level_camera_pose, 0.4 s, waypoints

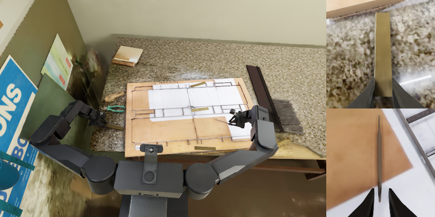R 479 1060 610, -50 84 19, 35 -1 94, 20. L -361 1067 588, 57 82 -10, -18 0 -98, 23. Camera 1088, 2 83 56, 100 -2 0
R620765402450584519535499594020 L410767397557582490482500402023

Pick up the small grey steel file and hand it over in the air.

R619766403450585517534501594006 L410767397557582490482500402012
